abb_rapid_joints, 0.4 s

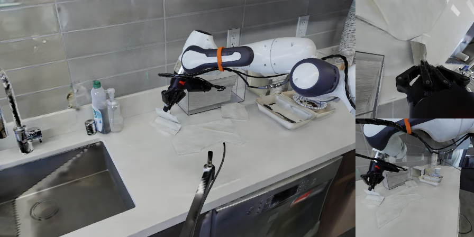R joints 9 58 32 -58 -7 124 -2, 707 449 87, 2 41 -91, -50 79 35, 8. Camera -394 671 777, 81 -20 -55, -24 -97 0
MoveAbsJ [9.5,58.1,32.3,-57.6,-7.4,123.7,-2.2], vmax, fine, tool0;
g_MoveTo 8.5;

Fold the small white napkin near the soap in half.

MoveAbsJ [18.7,58.2,24.9,-58.5,-16.3,127.9,5.5], vmax, fine, tool0;
g_MoveTo 0.0;
